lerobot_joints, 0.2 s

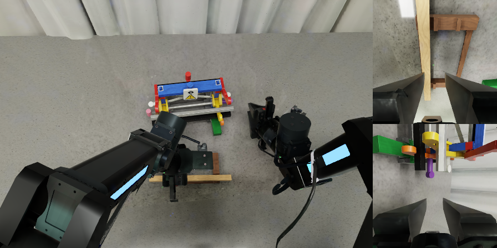R joints 7 126 36 61 -7 91, 443 -173 97, 84 23 -48, 49 2 87, 26. L joints -29 117 60 -23 15 63, 295 34 78, 1 -30 -96, 100 -6 3, 27. Camera 148 36 761, 37 -4 -93, -9 -100 0
{"right_j1.pos": 6.6, "right_j2.pos": 125.6, "right_j3.pos": 36.1, "right_j4.pos": 60.6, "right_j5.pos": -7.4, "right_j6.pos": 91.2, "right_grip.pos": 30, "left_j1.pos": -29.4, "left_j2.pos": 117.4, "left_j3.pos": 60.4, "left_j4.pos": -23.4, "left_j5.pos": 15.3, "left_j6.pos": 62.9, "left_grip.pos": 32}

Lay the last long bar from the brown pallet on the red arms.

{"right_j1.pos": 6.6, "right_j2.pos": 125.6, "right_j3.pos": 36.1, "right_j4.pos": 60.6, "right_j5.pos": -7.4, "right_j6.pos": 91.2, "right_grip.pos": 31, "left_j1.pos": -29.5, "left_j2.pos": 118.0, "left_j3.pos": 59.0, "left_j4.pos": -21.7, "left_j5.pos": 16.3, "left_j6.pos": 63.5, "left_grip.pos": 33}
